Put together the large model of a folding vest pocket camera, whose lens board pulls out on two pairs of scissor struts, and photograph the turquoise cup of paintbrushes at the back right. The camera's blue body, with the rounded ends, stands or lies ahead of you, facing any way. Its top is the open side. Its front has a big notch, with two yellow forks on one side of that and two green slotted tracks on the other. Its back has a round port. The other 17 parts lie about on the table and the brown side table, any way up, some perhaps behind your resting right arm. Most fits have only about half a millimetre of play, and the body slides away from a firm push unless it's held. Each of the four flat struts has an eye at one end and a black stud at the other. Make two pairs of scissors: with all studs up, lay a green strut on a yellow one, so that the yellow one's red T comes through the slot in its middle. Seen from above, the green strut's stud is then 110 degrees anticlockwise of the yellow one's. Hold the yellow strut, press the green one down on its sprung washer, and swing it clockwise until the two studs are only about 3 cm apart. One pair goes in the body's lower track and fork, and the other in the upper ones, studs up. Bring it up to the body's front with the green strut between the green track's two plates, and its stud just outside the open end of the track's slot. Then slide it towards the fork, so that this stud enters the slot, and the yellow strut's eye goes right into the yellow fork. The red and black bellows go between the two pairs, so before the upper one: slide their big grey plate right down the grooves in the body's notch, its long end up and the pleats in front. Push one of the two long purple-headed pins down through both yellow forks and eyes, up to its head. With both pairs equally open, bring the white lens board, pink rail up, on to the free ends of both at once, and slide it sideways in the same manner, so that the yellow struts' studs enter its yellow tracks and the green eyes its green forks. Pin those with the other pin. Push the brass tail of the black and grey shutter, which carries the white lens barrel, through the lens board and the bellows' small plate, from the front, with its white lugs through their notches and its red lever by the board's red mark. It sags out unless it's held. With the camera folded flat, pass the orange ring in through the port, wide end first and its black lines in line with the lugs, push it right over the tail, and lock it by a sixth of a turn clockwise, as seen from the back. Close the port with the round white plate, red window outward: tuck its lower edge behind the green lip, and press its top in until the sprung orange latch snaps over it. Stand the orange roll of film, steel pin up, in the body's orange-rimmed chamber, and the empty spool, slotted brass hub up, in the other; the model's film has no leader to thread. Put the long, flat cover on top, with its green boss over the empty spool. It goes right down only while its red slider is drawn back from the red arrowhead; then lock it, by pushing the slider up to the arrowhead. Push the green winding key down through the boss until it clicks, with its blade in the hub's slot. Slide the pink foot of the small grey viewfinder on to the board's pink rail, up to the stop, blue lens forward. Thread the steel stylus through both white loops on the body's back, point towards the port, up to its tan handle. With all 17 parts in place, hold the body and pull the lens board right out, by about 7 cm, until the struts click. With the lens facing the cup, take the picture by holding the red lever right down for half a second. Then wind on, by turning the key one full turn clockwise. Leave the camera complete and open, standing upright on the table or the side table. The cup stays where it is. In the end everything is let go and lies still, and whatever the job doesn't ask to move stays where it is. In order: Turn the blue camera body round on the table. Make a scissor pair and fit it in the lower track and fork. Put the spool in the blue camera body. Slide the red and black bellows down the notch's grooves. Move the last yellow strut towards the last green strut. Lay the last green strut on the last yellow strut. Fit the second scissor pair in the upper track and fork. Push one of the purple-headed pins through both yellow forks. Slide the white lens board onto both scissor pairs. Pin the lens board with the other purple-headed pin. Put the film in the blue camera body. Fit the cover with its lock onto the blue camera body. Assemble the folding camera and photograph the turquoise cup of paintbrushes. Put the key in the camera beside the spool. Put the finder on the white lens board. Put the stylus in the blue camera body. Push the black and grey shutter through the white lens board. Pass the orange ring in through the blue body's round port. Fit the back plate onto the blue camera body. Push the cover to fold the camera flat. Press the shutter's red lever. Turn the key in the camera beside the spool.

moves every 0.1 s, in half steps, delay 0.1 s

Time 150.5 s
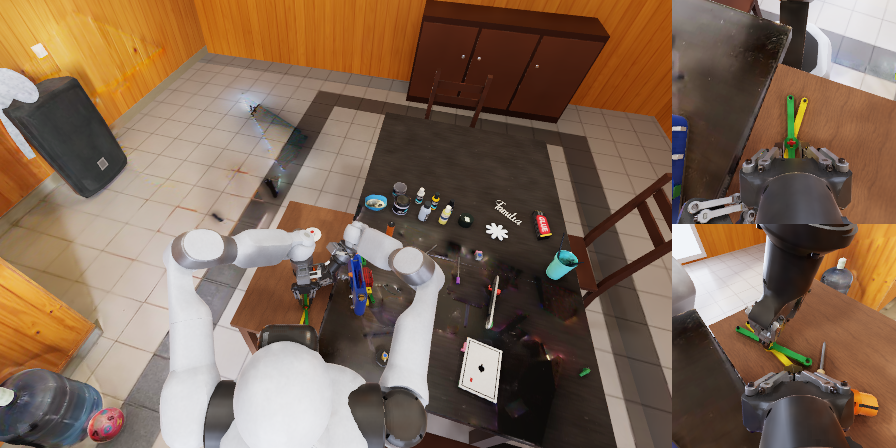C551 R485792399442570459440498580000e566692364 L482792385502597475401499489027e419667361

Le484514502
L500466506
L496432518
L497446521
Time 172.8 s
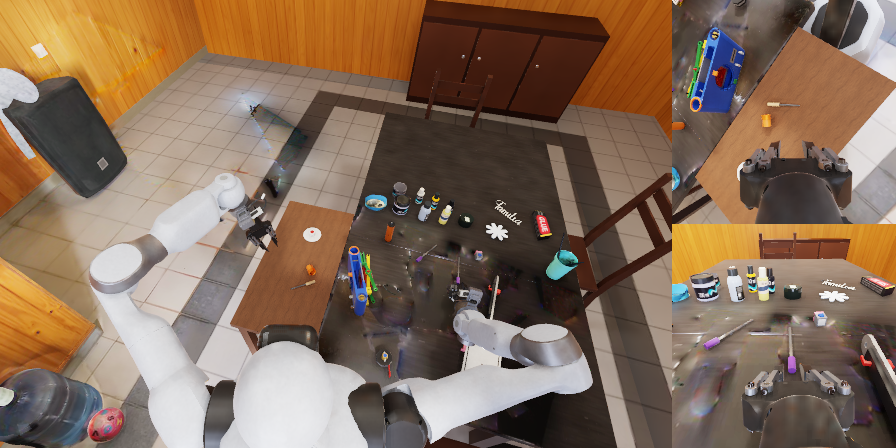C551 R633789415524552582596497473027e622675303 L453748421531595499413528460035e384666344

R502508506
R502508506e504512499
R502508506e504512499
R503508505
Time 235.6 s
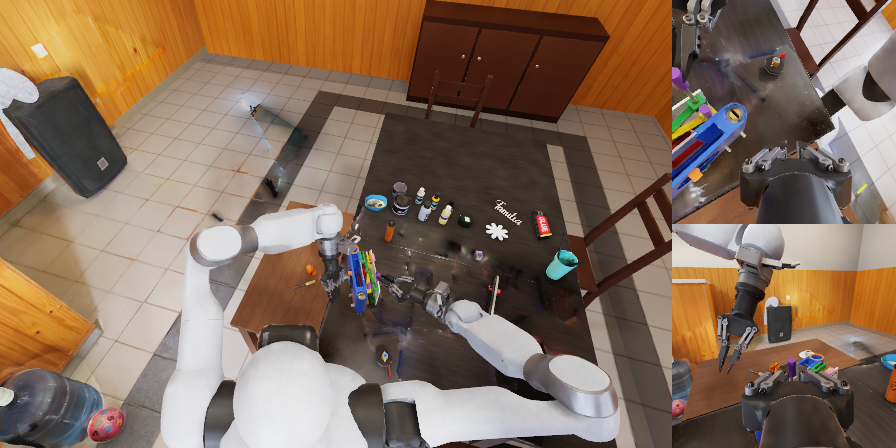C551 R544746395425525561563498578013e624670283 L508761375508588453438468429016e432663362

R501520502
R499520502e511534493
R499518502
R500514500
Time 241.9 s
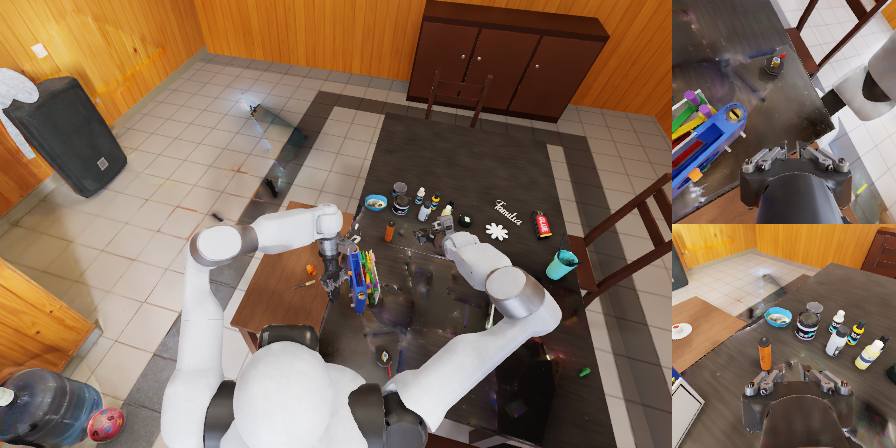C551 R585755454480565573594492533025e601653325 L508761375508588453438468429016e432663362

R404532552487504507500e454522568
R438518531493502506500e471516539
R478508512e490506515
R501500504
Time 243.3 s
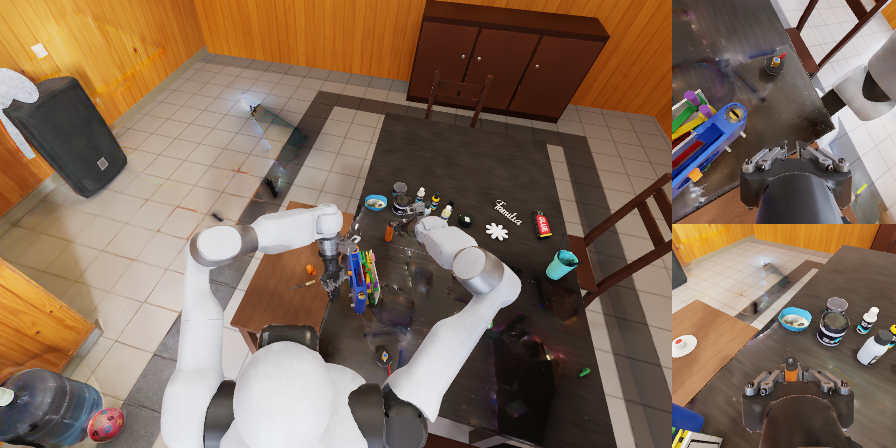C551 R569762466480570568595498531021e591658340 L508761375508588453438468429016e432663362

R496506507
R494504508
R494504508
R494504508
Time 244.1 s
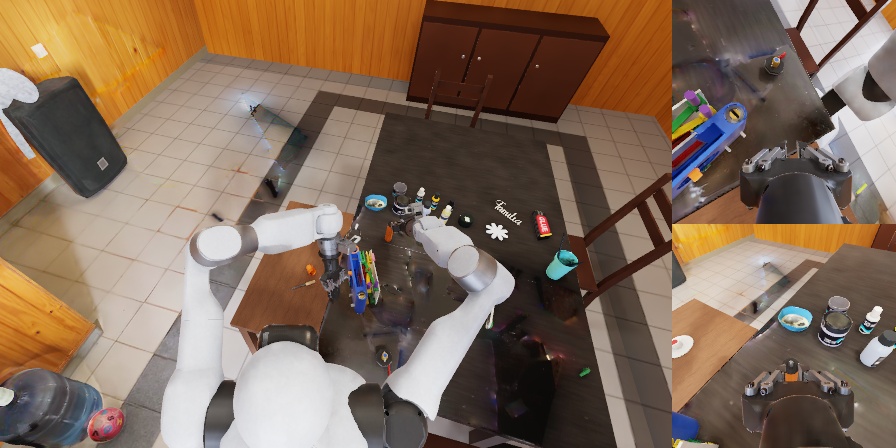C551 R568765468480570568595498531021e589660343 L508761375508588453438468429016e432663362

R495502505
R497500503
R496500501
hold
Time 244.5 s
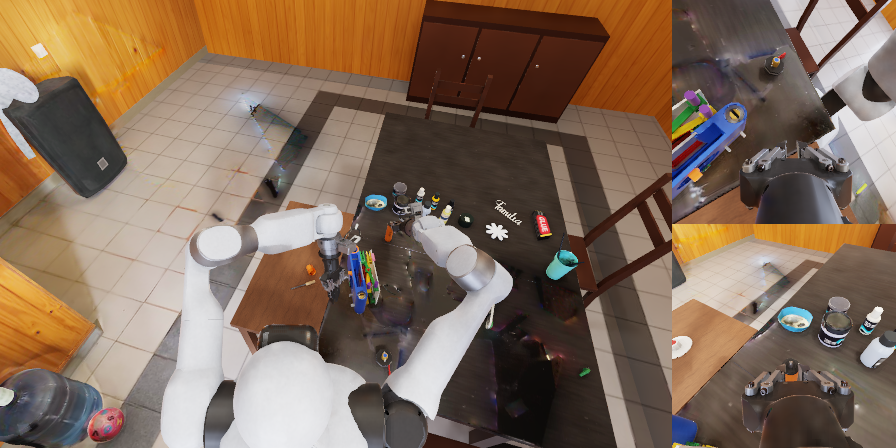C551 R568765469480570568595498531021e589661344 L508761375508588453438468429016e432663362

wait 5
R498500501500500500480
R499502502500500500480
R501502502500500500488
R501502502500500500494
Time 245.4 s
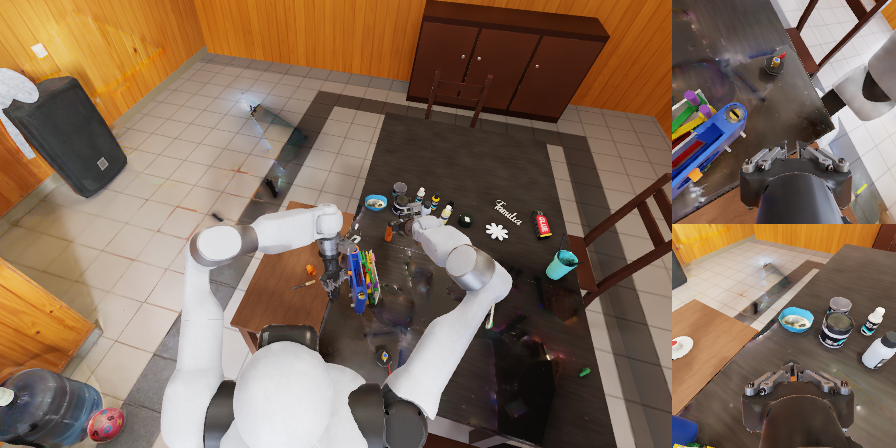C551 R567765469479570568595498531008e589661344 L508761375508588453438468429016e432663362

R500502500500500500494
R502502499500500500494
R501502498
R500466500
R500430500
R502438506
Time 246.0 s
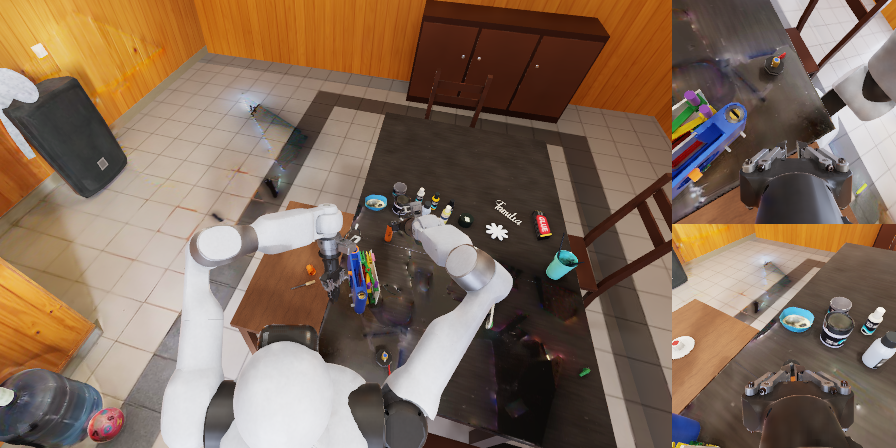C551 R567762469479570568595498531008e589660343 L508761375508588453438468429016e432663362

R502474501
R503502497
hold
hold
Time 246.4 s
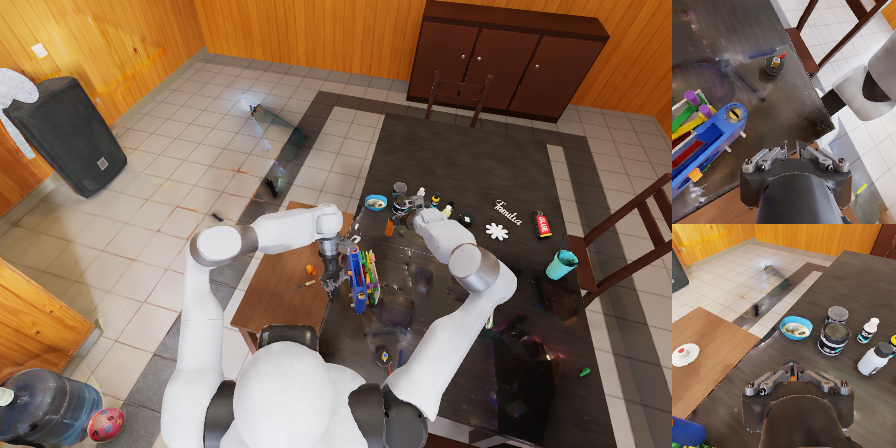C551 R567757470479570568595498531008e589657341 L508761375508588453438468429016e432663362

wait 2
L496506516501490502500e499506502
L480522557501470512500e498518507
L457540602504446522500e499530513
L439550622505434528500e499536513
L435544612505438528500e499532511
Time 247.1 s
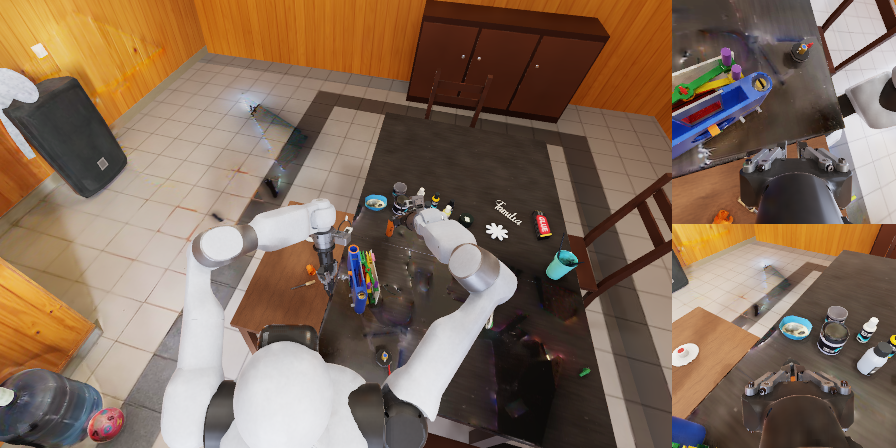C551 R567757470479570568595498531008e589657341 L503766387510589457462463415016e432667363

L451530579505458519500e500524508
L478514535502482508500e499510504
L496504509
hold
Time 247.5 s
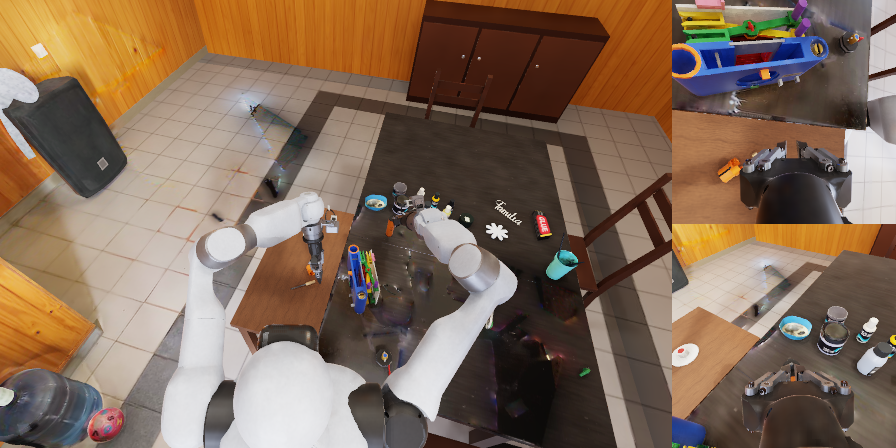C551 R567757470479570568595498531008e589657341 L495771400511592461488463408016e432671364

hold
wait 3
R503466487
R507432471
R508410469
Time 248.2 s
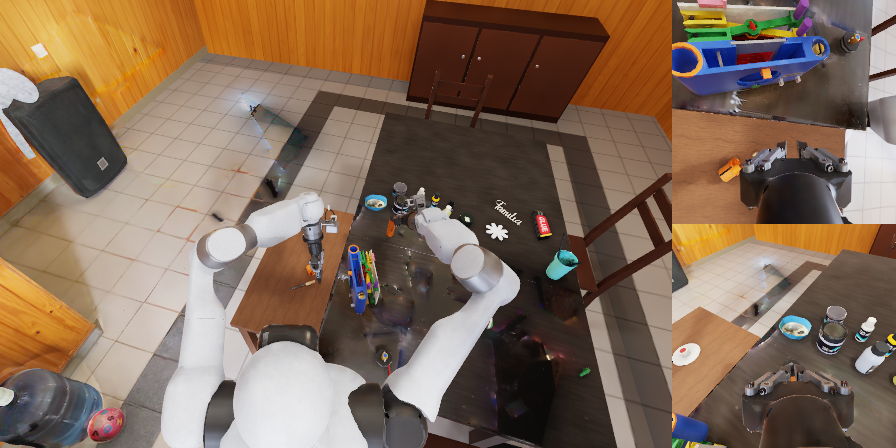C551 R568753468479570568595498531008e590654339 L495771400511592461488462408016e432671364

R507416465
R507418463
R505416465
R501450479
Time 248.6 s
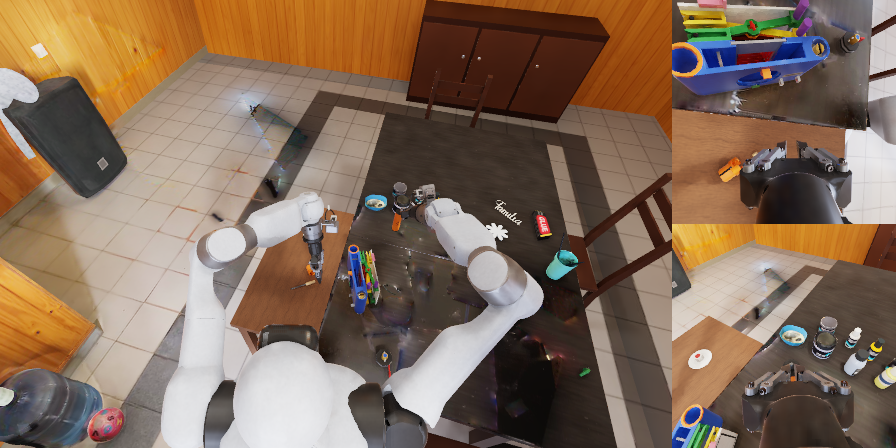C551 R571733460479570568595498531008e593645328 L495771400511592461488462408016e432671364

R498484494
R498508494
R499506496
R499506498
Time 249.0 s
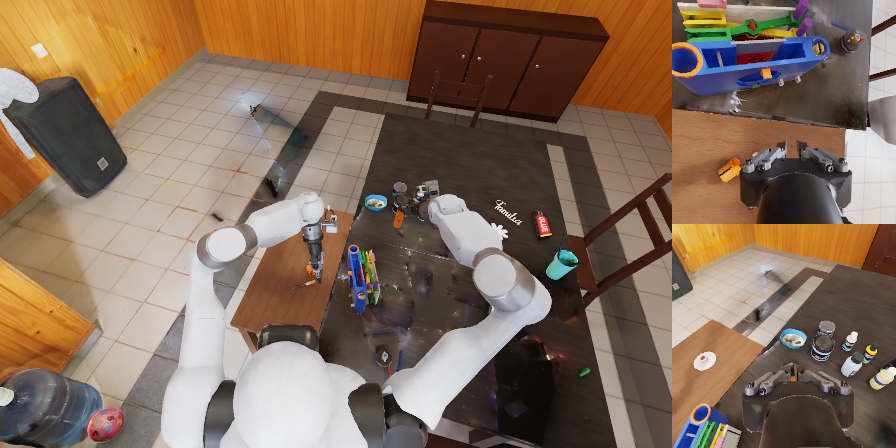C551 R571731460479570569595498531008e593643325 L495771400511592461488462408016e432671364

R498504499
R498504499
hold
hold
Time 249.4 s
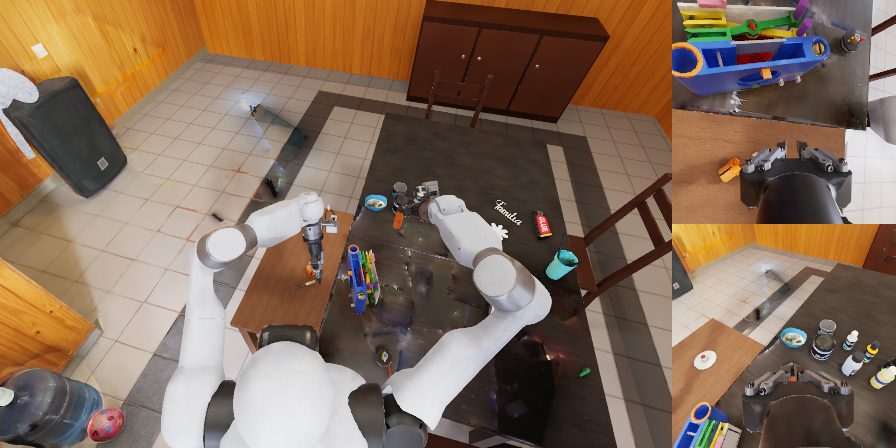C551 R571731459479570568595498531008e593643325 L495771400511592461488462408016e432671364

R471500491500494500494e497496497
R402500464500480500494e489482490
R321498427501464502494e478466481
R284502394501454502494e473458476
R307508381498456501494e475462476
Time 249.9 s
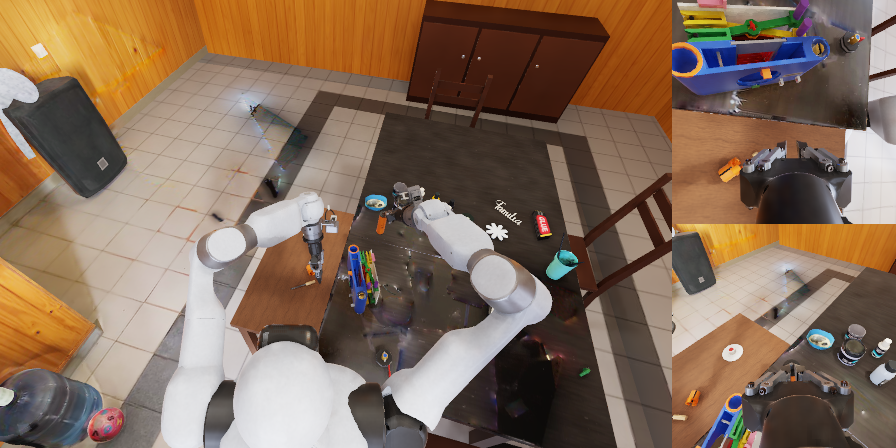C551 R547731450468569564589498546008e591639323 L495771400511592461488462408016e432671364

R374508407498470499494e482474480
R445502457500488500494e493488489
R487500491
hold
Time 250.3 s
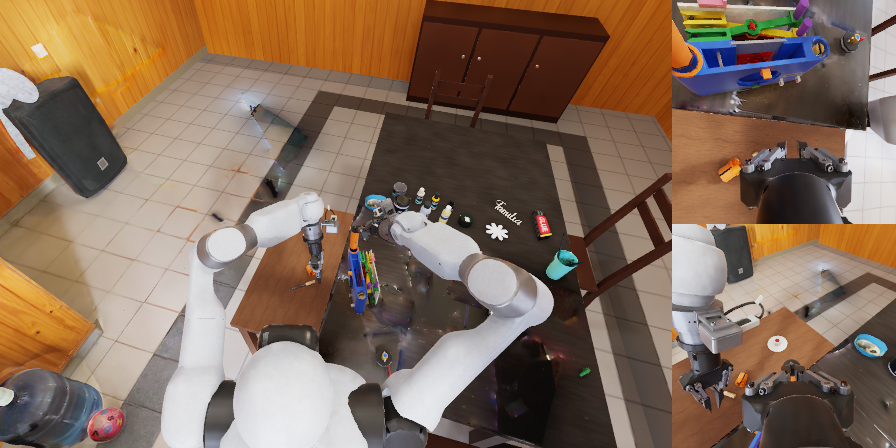C551 R526733435458570557579498561008e588635320 L495771400511592461488462408016e432671364

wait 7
R502502499
R503506497
R503508497
R501506498
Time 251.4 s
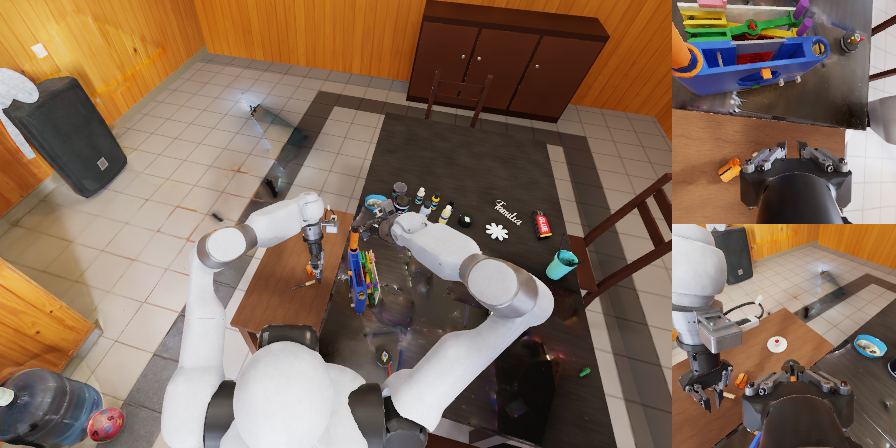C551 R526733435457570558580498561008e588635320 L495771400511592461488462408016e432671364

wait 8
R502504499
R502510499
R500508500
R500504500
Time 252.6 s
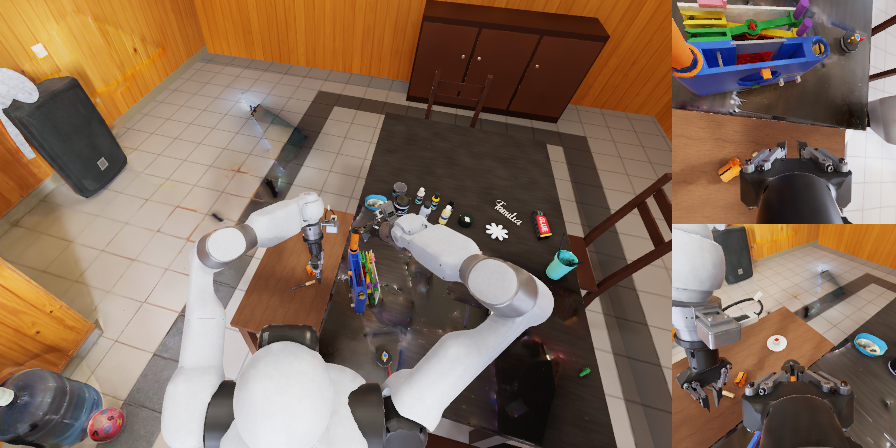C551 R526735435458570558580498561008e588635320 L495771400511591461488462408016e432671364

hold
R500500500
R500502500
hold
R500510500
R500516500
R499522498
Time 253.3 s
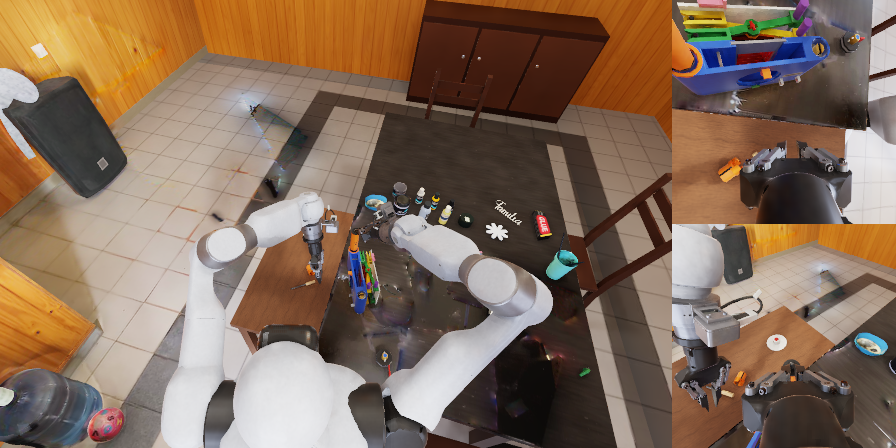C551 R526736435457570558579498561008e588636321 L495771400511591461488462408016e432671364

R499522498
R499522498
R500520500
R500522500
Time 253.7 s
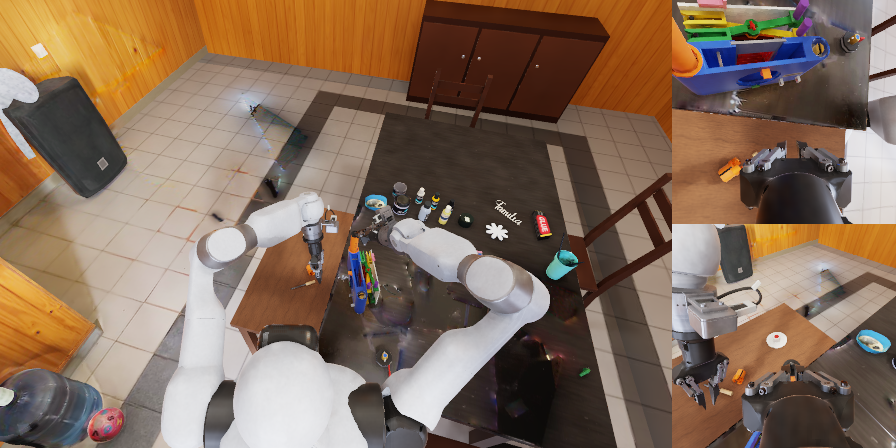C551 R526740435458570558579498561008e588637323 L495771400511591461488462408016e432671364

R500522500
R501522498
R499520498
R500520500
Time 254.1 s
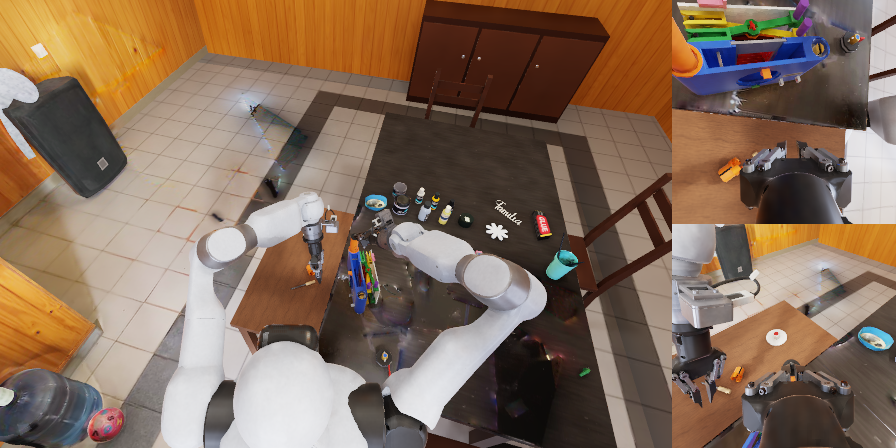C551 R526744435457570558580498561008e588639325 L495771400511591461488462408016e432671364

R500522500
R500522500
R499520498
R499520498
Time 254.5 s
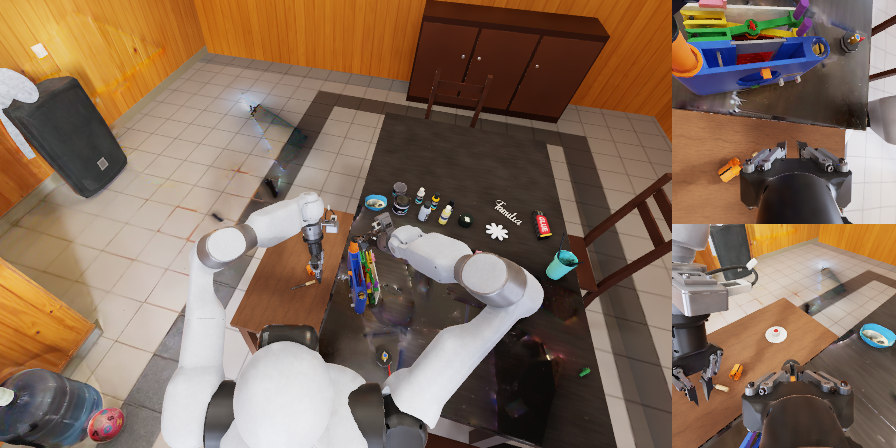C551 R526748435457570558580498561008e588640327 L495771400511591461488462408016e432671364

R499520498
R500522500
R500522500
R500522500
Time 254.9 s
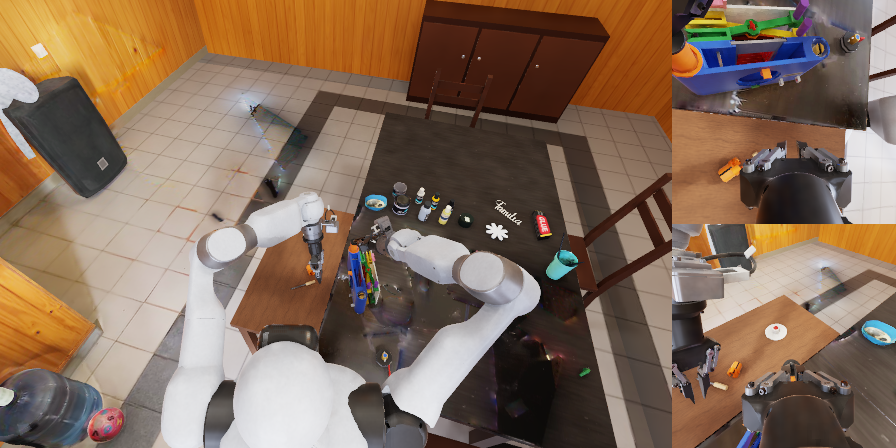C551 R526752435457570558580498561008e588642328 L495771400511591461488462408016e432671364

R500520500
R500520500
R500520500
R500520500
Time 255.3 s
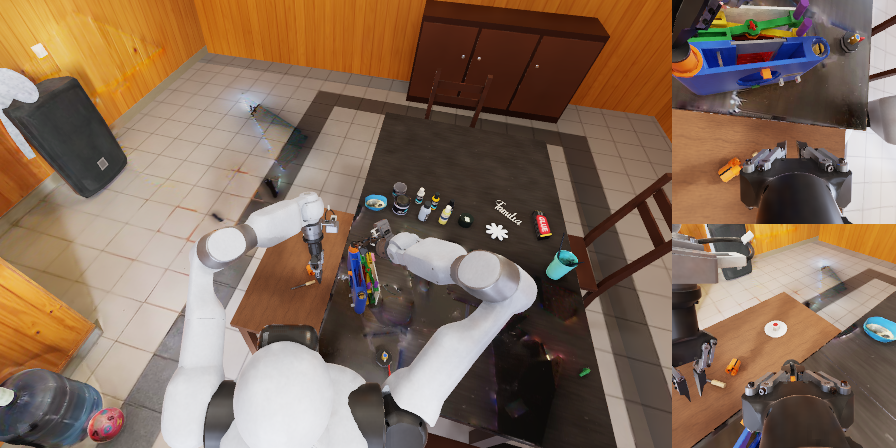C551 R526756435457570558580498561008e588644330 L495771400511591461488462408016e432671364

R500518500
R500514500
R500512500
R500510500
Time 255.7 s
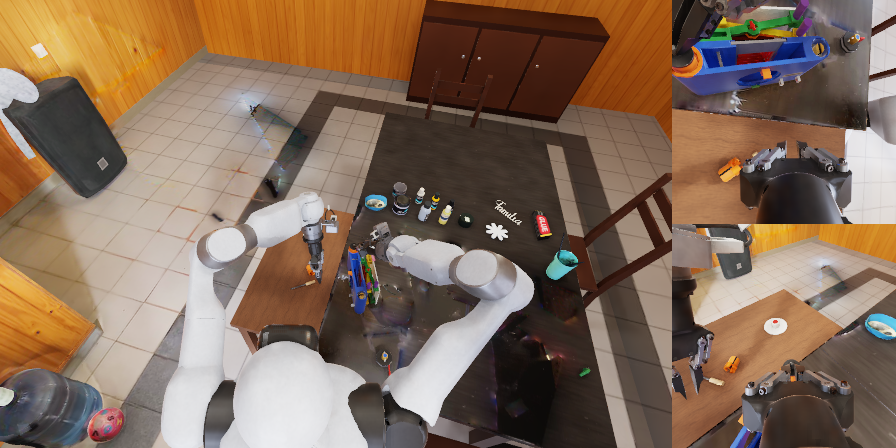C551 R526759435457570558580498561008e588645332 L495771400511591461488462408016e432671364

R500510500
R500512500
R500512500
R500510500
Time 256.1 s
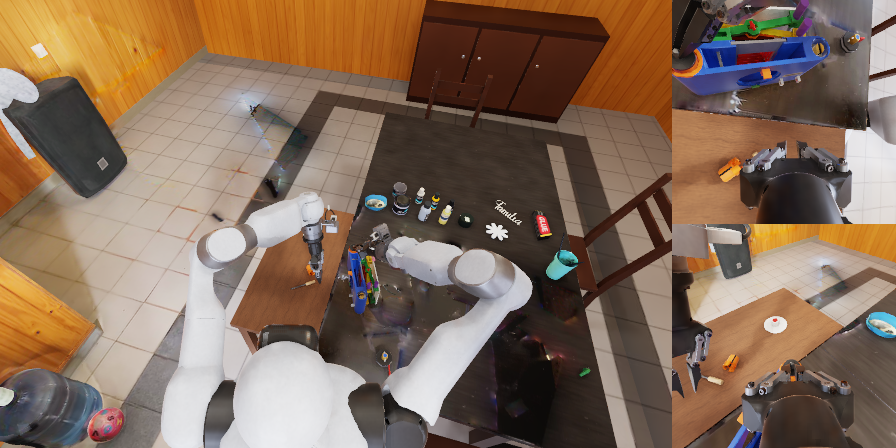C551 R526761435457570558580498561008e588646333 L495771400511591461488462408016e432671364

R500510500
R500510500
R500510500
R500512500
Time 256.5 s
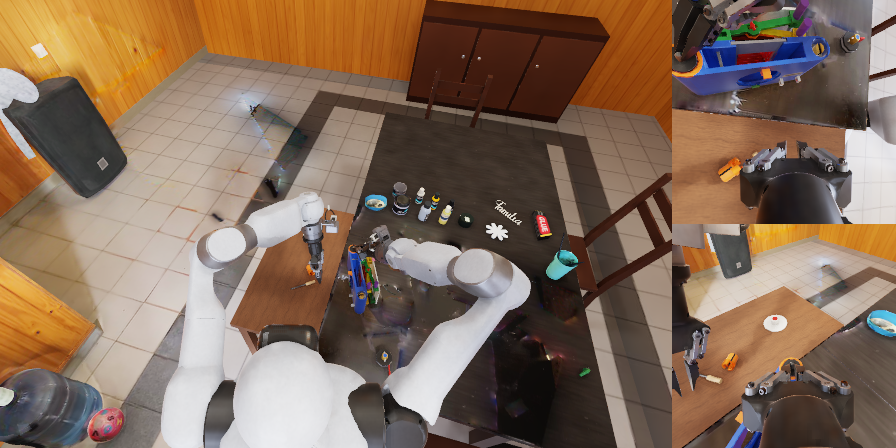C551 R526762435457570558580498561008e588647334 L495771400511591461488462408016e432671364

R500512500
R500510500
R500508500
R500506500
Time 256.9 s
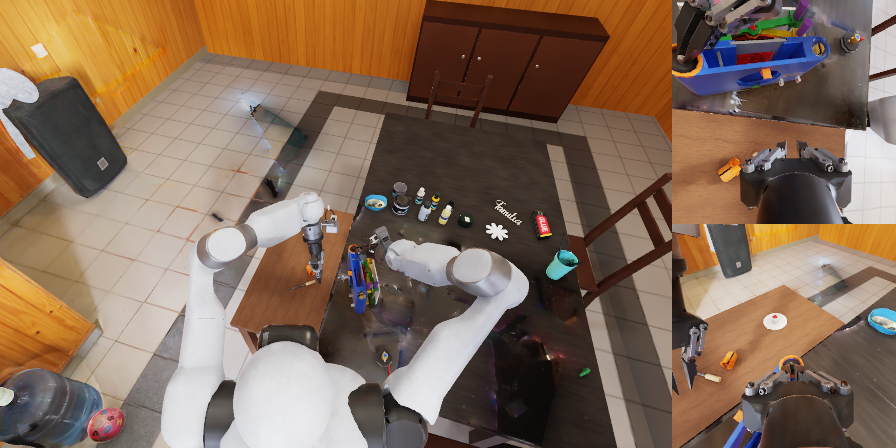C551 R526764435457570558580498561008e588648335 L495771400511591461488462408016e432671364

R500504500
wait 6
R500502500498500501514
R500498500500500500506
hold
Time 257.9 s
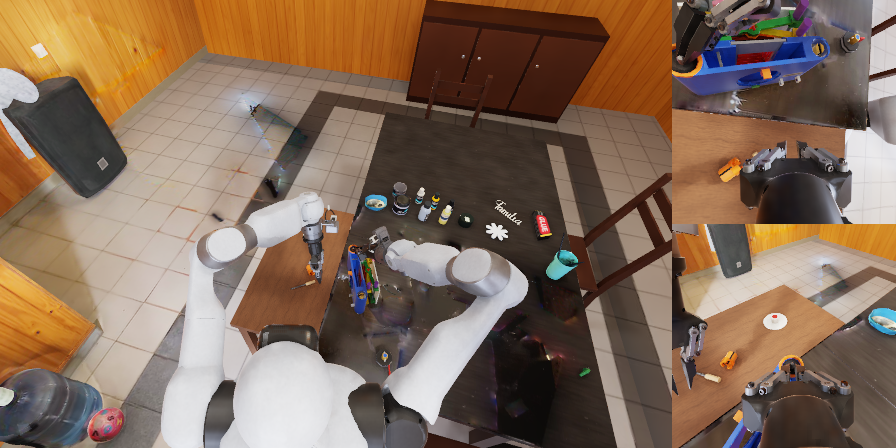C551 R526764435457570558580499561012e588648335 L495771400511591461488462408016e432671364

hold
R515476477
R529452459
R521462472
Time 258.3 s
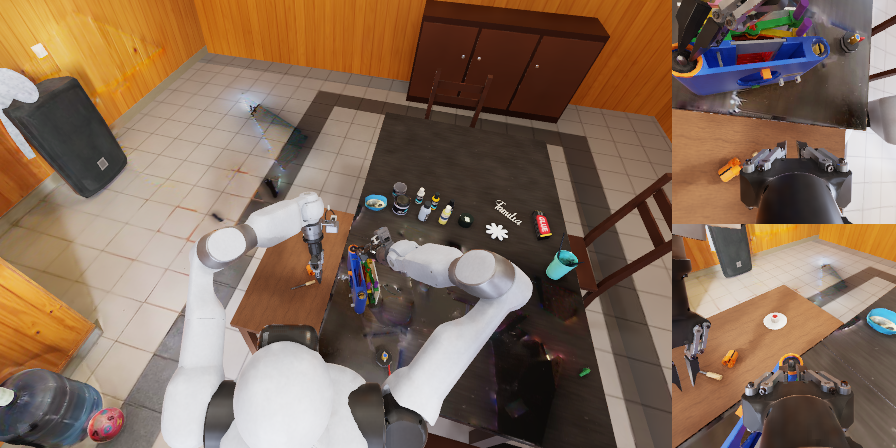C551 R529762433458570558580498561014e589646333 L495771400511591461488462408016e432671364

R503486489
R498500494
hold
hold
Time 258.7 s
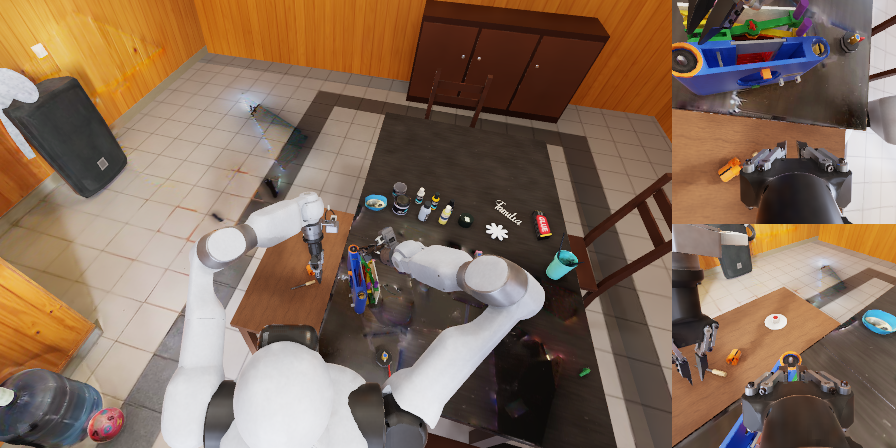C551 R530758430457569558580498561014e592644327 L495771400511591461488462408016e432671364

hold
R519502503500504500500e503500495
R577506509497516497500e510498485
R654512513495534495500e522494467
R726514509492550492500e531494453
R775522485490560492500e538496440
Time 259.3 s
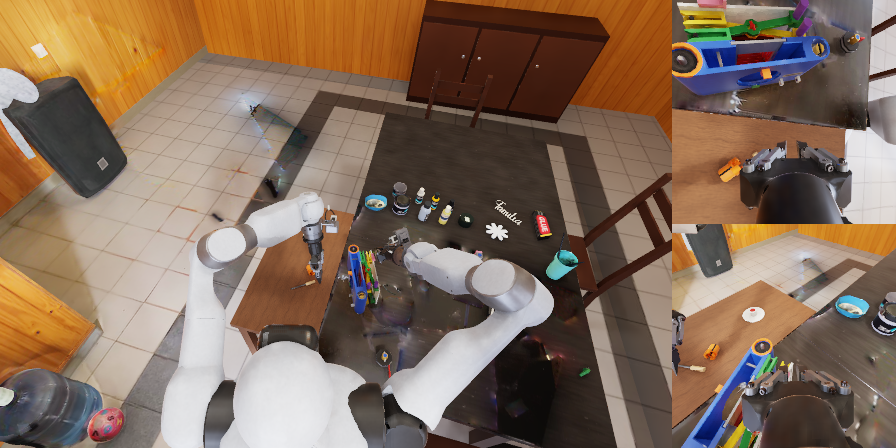C551 R551761431469572561588498547014e595643323 L495771400511591461488462408016e432671364

R801526456488566495500e540498433
R807536417486570495500e544504431
R792542384485568498500e541508429
R756548358484564502500e538514434
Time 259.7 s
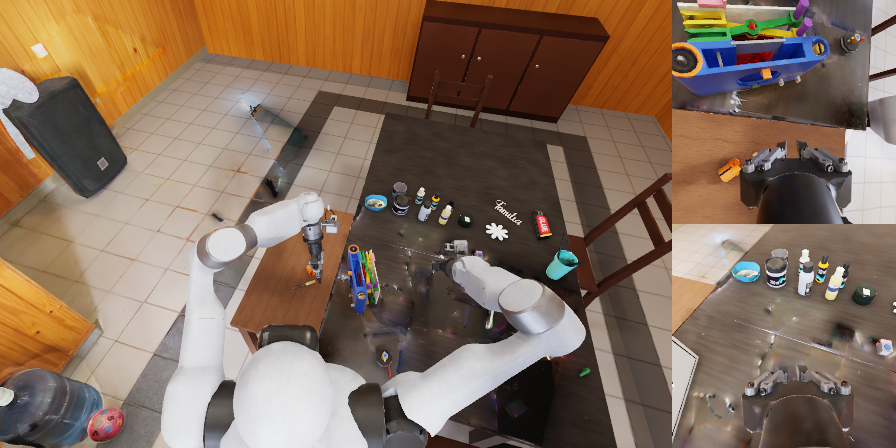C551 R610767419500579561600498503014e603643310 L495771400511591461488462408016e432671364

R717550350485558504500e534516439
R666548361486548504500e528516451
R619540388490536503500e521514463
R568524430494522502500e513510478
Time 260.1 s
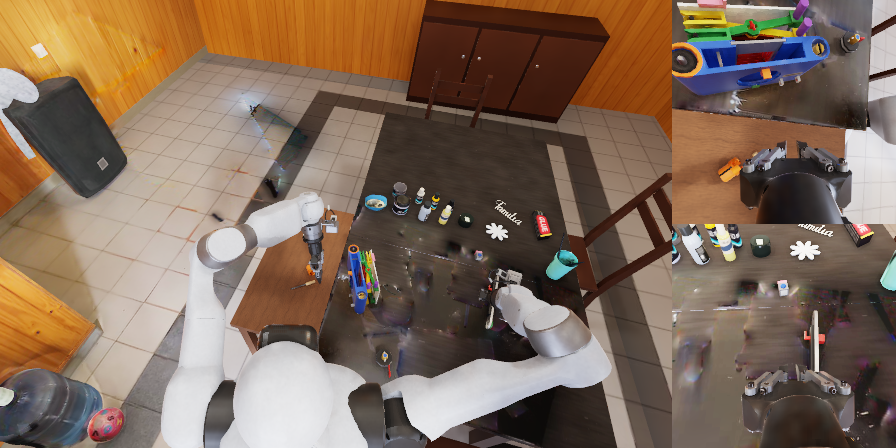C551 R650778390519585549594499466014e609646299 L495771400511591461488462408016e432671364

R528508472498510501500e504504491
R508498498
R502496501
R502496501
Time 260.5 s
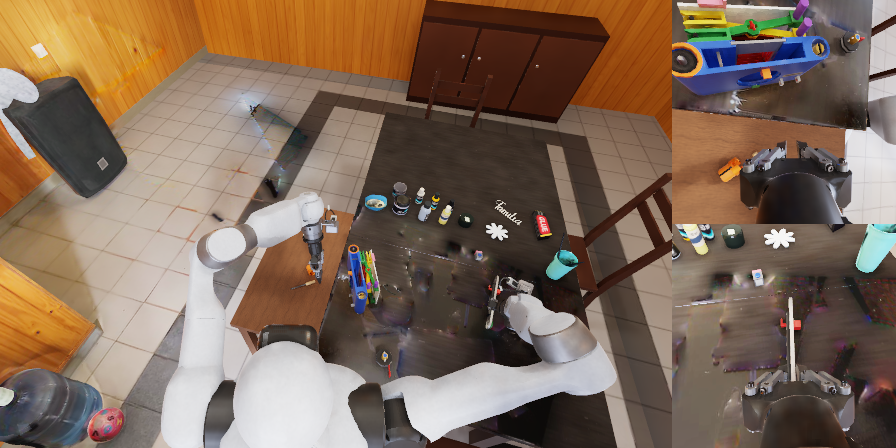C551 R655780384521586546591499459014e611647297 L495771400511591461488462408016e432671364

R502498501
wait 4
R503506505500500500512
R504512507500500500513
R502516508500500500510
R502516508
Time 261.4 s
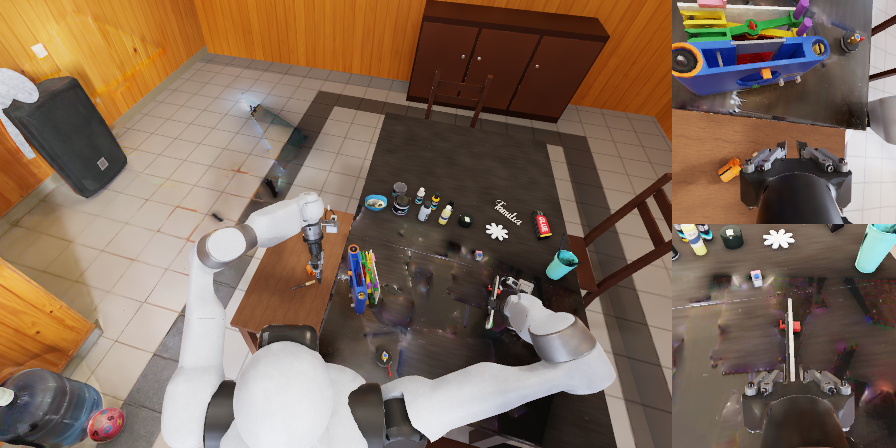C551 R656782385522586546591499459026e611649298 L495771400511591461488462408016e432671364

R502514508
R502514506
R502512506
R501510504
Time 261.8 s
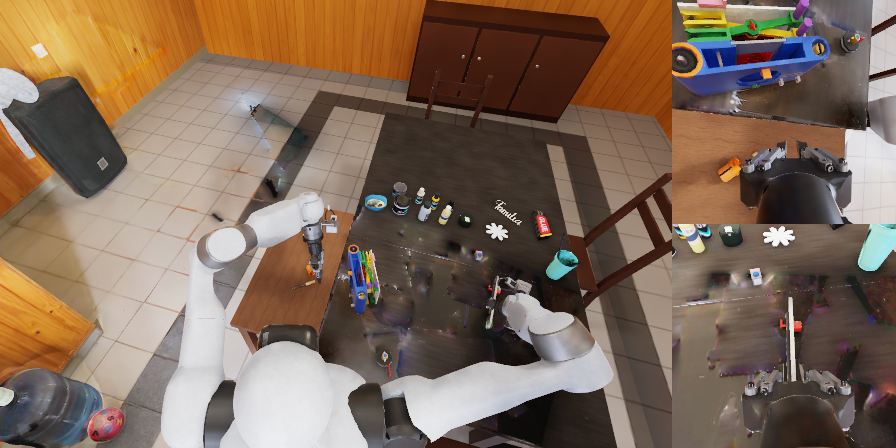C551 R656784386522586546591499459026e613651298 L495771400511591461488462408016e432671364

R501508504
R502508506
R502508506
R501510504
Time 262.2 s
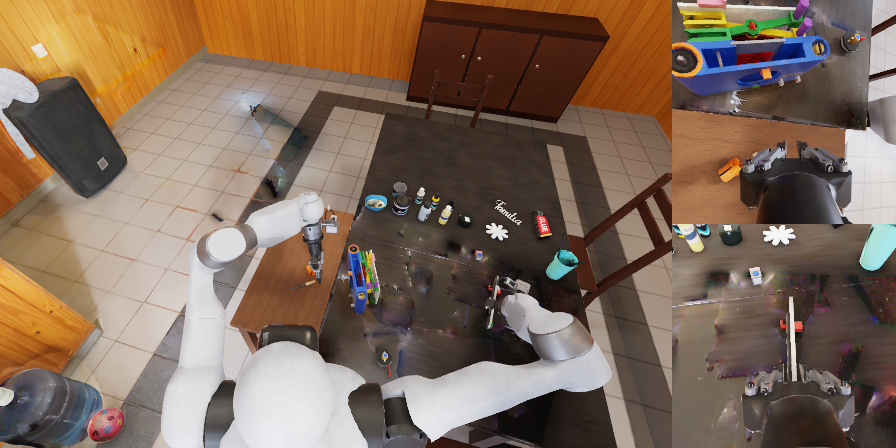C551 R657785387522586546591499459026e613652299 L495771400511591461488462408016e432671364

R501510504
R503510503
R503510503
R503510503
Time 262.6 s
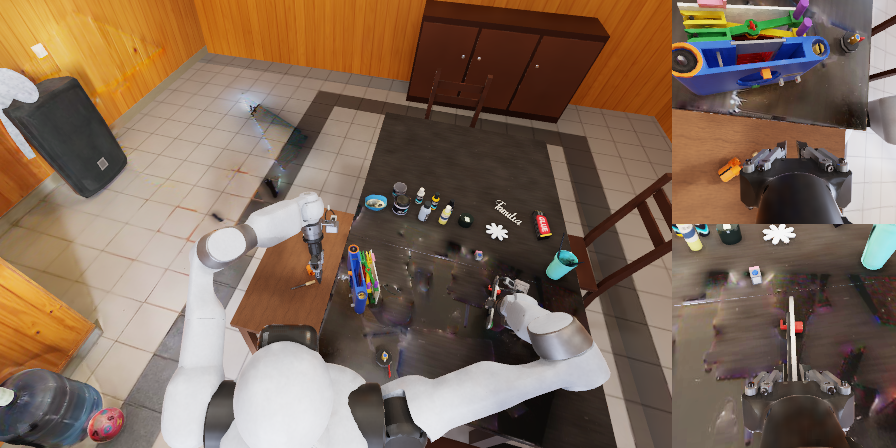C551 R657787388522586546591499459026e614654300 L495771400511591461488462408016e432671364

R501510504
R501510504
R501508502
hold
